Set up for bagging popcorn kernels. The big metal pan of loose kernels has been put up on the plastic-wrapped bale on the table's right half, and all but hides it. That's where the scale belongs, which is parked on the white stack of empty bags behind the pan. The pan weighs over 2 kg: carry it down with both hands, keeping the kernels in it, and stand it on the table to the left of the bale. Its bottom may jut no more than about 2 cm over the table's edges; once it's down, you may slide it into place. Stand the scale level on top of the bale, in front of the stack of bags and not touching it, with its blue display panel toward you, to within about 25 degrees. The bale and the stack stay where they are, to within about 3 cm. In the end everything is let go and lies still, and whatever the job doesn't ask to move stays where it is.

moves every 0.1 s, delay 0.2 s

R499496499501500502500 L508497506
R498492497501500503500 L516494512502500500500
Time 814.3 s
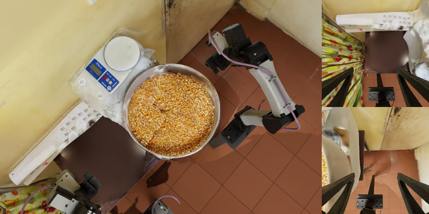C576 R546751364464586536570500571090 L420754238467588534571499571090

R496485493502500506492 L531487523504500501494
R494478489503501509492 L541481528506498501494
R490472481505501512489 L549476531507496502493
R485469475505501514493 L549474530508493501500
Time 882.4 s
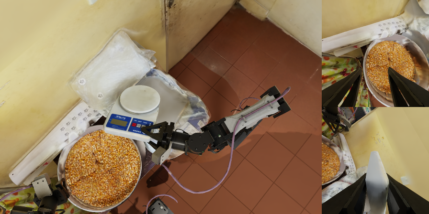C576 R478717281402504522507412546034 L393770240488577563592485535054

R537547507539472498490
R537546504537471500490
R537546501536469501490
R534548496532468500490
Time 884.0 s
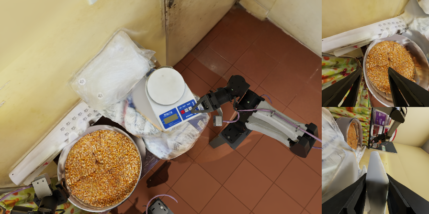C576 R522750304412503453506402484034 L393770240488577563592485535054

R501524493500492496490
R501522495499494496490
R501513496500496498490
R502505496501497500490
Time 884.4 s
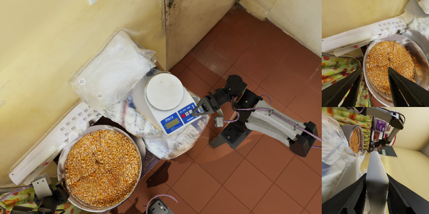C576 R523754302415505447505401484034 L393770240488577563592485535054

R501501497
R501500498
hold
hold
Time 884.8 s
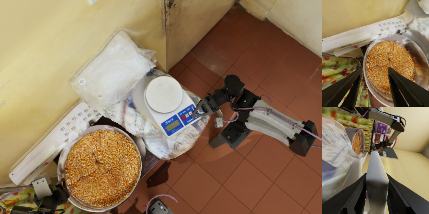C576 R523756302417505445505402483034 L393770240488577563592485535054

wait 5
R499507500501501500490
R498515499502502501490
R496524499503503501490
R495526501504504503490
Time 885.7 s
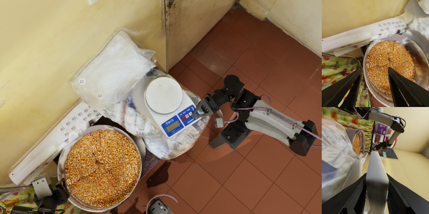C576 R523757301417506444504401484034 L393770240488577563592485535055

R494521503505505504490
R494514504507505506490
R495507504506504507490
R496507505504504505490
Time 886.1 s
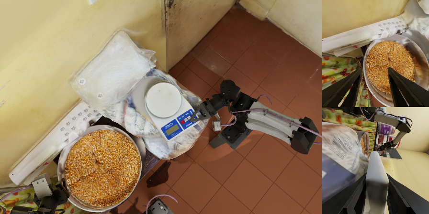C576 R523766299417508444500401485034 L393770240488577563592485535055

R497507505503503504490
R497508505501503502490
R496507505501503501490
R497506505500503500490
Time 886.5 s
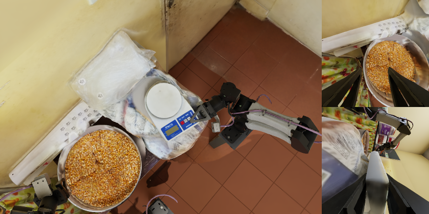C576 R523769299417506445506402481034 L393770240488577563592485535055

R497505505499504499490
R497505505499504499490
R497504505499504499490
R498504505499503498490
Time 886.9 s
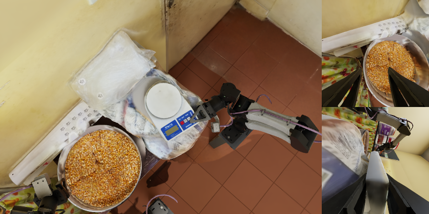C576 R522769299417505445507402480034 L393770240488577563592485535055

R498504504499503498490
R498503504499503498490
R498503504499503498490
R498503504499503498490
R498503504
R498503503
R499503503
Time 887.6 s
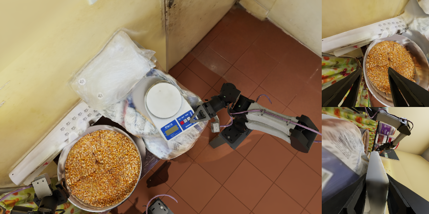C576 R522769299416505445507402480034 L393770240488577563592485535055

R499503502
R499503502
R500503501
R500503501
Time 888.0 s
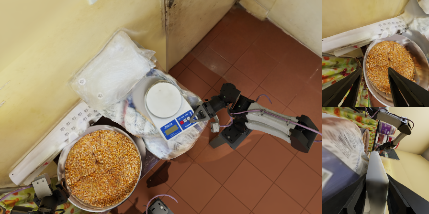C576 R522769299416505446507402480034 L393770240488577563592485535055

R500503501
R500503501
R500502501
R500502501
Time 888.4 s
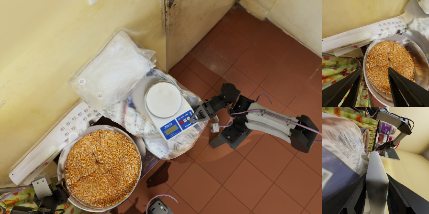C576 R522770299416505446507402480034 L393770240488577563592485535055

R500502501
R500502501
R500502501
R500502501
R500502500499500499530
R500503500499500499530
R500503500500499500525
R499512501497500496500
R506512500495501495500
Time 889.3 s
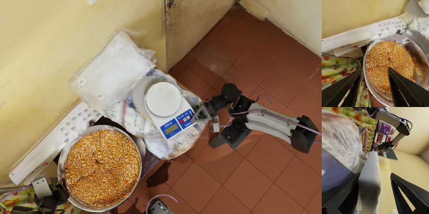C576 R522767299416504446510403478061 L393770240488577563592485535055

R514512500494501494500
R521512500492502494500
R525512495490499493500
R527510490488496493500
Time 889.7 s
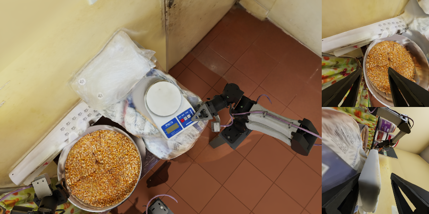C576 R524768302413503451509403477061 L393770240488577563592485535055

R528509488487494492500
R527507487487494492500
R527506486487495492500
R522491487488495493500
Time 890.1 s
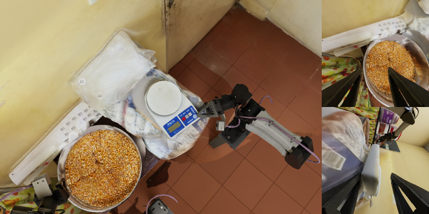C576 R529769305408503461506402479062 L393770240488577563592485535055

R517476487489496494500
R512463487490495495500
R509458489490496495500
R507463491490496496500
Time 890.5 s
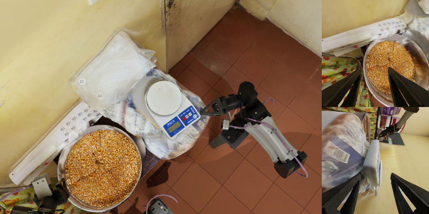C576 R534768308405507469497401487062 L393770240488577563592485535055

R505467491491496497500
R505480488492494498500
R504489487494493499500
R503495488495492500500
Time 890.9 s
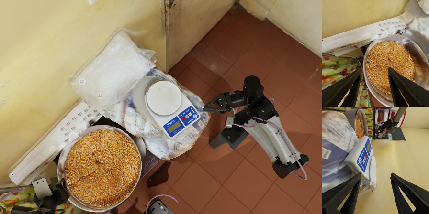C576 R536754310404510475492401492062 L393770240488577563592485535055

R502495488496492501500
R502493488497492502500
R502492488498492503500
R502492488498492503500
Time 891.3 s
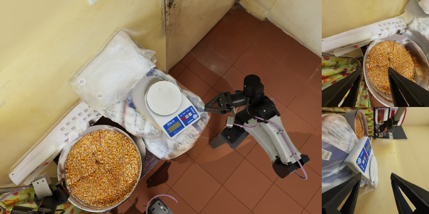C576 R536754310404512476489401495062 L393770240488577563592485535055

R502492489498493503500
R502493491498494502500
R501495494499496502500
R501497496
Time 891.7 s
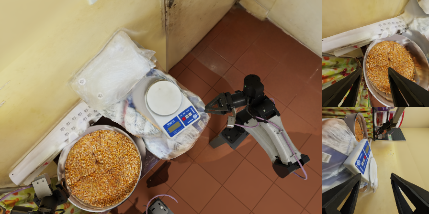C576 R536754308404511473490401496062 L393770240488577563592485535055

hold
hold
hold
hold
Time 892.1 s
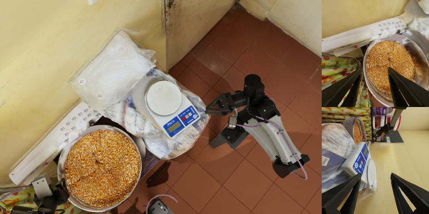C576 R537752307405509469492400497062 L393770240488577563592485535055

R500502500
R500502500
R500502501
R499503501
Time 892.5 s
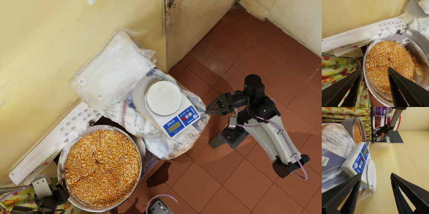C576 R537752307405508469492400497062 L393770240488577563592485535055

R499503502
R499502501
R500501502
hold
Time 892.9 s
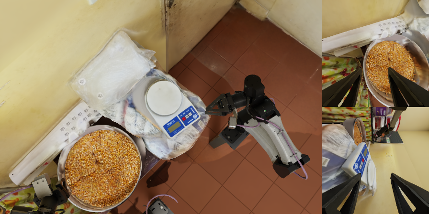C576 R537752306406508468492400497062 L393770240488577563592485535055

hold
hold
hold
hold
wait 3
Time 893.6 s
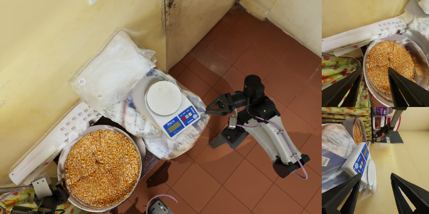C576 R537752306405509469492400497062 L393770240488577563592485535055

hold
hold
hold
hold
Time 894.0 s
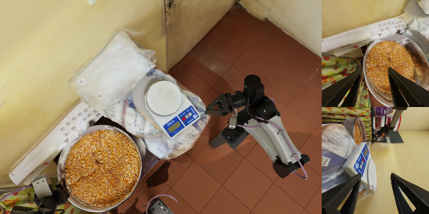C576 R537753306405509469492400497062 L393770240488577563592485535055

done
